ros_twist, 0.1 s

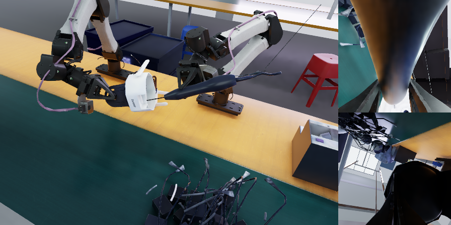R 386 8 182, -13 95 -29, -89 -24 -38, 3. L 279 206 211, 95 7 -31, 32 -29 90, 35. Camera 881 421 580, -75 -32 -58, -44 90 7

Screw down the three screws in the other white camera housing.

right_twist: {linear: {x: 0.000, y: 0.000, z: 0.000}, angular: {x: 0.00, y: 0.00, z: 0.00}}
right_gripper: {position: 0.000}
left_twist: {linear: {x: 0.007, y: -0.033, z: -0.010}, angular: {x: 0.00, y: 0.00, z: 0.00}}
left_gripper: {position: 0.000}
